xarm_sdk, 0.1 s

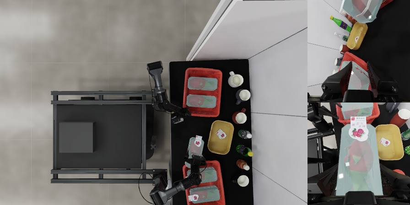R 227 -83 207, 10 54 -83, 97 -22 -3, 85. L 184 172 165, 75 -33 -57, -66 -27 -70, 40. Camera -14 244 2011, -2 1 -100, 100 -1 -2
right.set_servo_cartesian([227.4, -83.4, 207.1, -177.6, -33.5, 75.8])
right.set_gripper_position(724)
left.set_servo_cartesian([184.3, 171.8, 164.8, -128.9, -25.1, -95.1])
left.set_gripper_position(342)

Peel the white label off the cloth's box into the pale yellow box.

right.set_servo_cartesian([219.8, -41.6, 199.8, -178.7, -36.2, 84.5])
right.set_gripper_position(638)
left.set_servo_cartesian([175.4, 163.1, 153.9, -126.8, -17.8, -102.4])
left.set_gripper_position(337)
